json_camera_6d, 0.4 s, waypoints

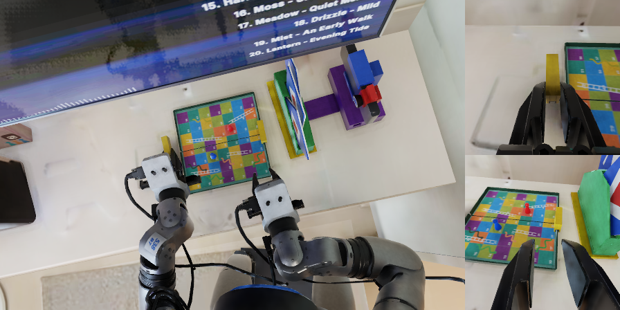R 57 39 769, -25 -76 60, 94 -34 -4, 25. L -128 -2 841, -16 -74 66, 96 -27 -7, 12. Camera 850, -12 -18 -98
{"right": {"position": [0.057, 0.039, 0.769], "rotation": [-0.236, -0.553, -0.799, 0.940, -0.337, -0.044], "gripper": 0.025}, "left": {"position": [-0.128, -0.002, 0.841], "rotation": [-0.223, -0.620, -0.752, 0.962, -0.265, -0.067], "gripper": 0.012}}

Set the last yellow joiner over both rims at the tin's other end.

{"right": {"position": [0.059, 0.044, 0.765], "rotation": [-0.247, -0.547, -0.800, 0.937, -0.346, -0.053], "gripper": 0.026}, "left": {"position": [-0.110, 0.001, 0.847], "rotation": [-0.207, -0.632, -0.747, 0.971, -0.225, -0.079], "gripper": 0.000}}
